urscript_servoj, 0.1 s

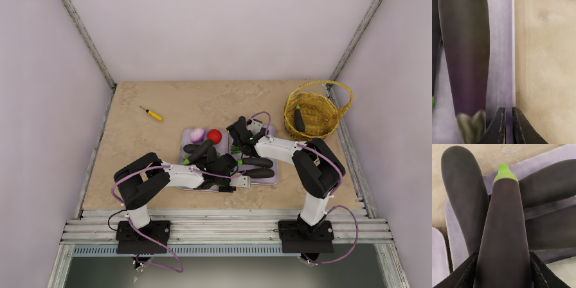R joints 40 104 62 -18 29 56, 373 -101 65, 64 -9 -76, -35 -92 -18, 38. L joints -59 103 47 3 9 37, 193 -59 20, 18 -59 -79, -96 6 -27, 9. Camera -158 18 954, 49 1 -87, 0 -100 -1
servoj([0.6937, 1.8232, 1.0820, -0.3094, 0.5021, 0.9798]) # right
rq_move(152) # right
servoj([-1.0374, 1.7890, 0.8202, 0.0521, 0.1539, 0.6460]) # left
rq_move(231) # left

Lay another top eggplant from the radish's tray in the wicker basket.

servoj([0.6937, 1.8232, 1.0810, -0.3091, 0.5015, 0.9798]) # right
rq_move(255) # right
servoj([-1.0313, 1.7928, 0.8208, 0.0182, 0.1698, 0.6528]) # left
rq_move(245) # left
